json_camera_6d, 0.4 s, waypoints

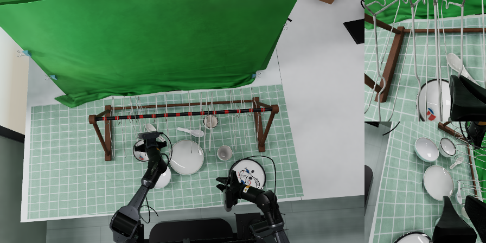R 157 257 1249, -67 -14 73, -9 -96 -27, 25. L -162 79 1391, -30 -41 86, 96 -14 26, 2. Camera 1524, 0 -24 -97
{"right": {"position": [0.157, 0.257, 1.249], "rotation": [-0.733, 0.247, -0.634, -0.093, -0.960, -0.266], "gripper": 0.025}, "left": {"position": [-0.162, 0.079, 1.391], "rotation": [-0.008, -0.900, -0.436, 0.955, -0.136, 0.263], "gripper": 0.002}}

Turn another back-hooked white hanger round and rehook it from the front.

{"right": {"position": [0.157, 0.257, 1.249], "rotation": [-0.732, 0.247, -0.635, -0.093, -0.960, -0.266], "gripper": 0.026}, "left": {"position": [-0.155, 0.115, 1.396], "rotation": [0.014, -0.876, -0.483, 0.960, -0.124, 0.253], "gripper": 0.000}}
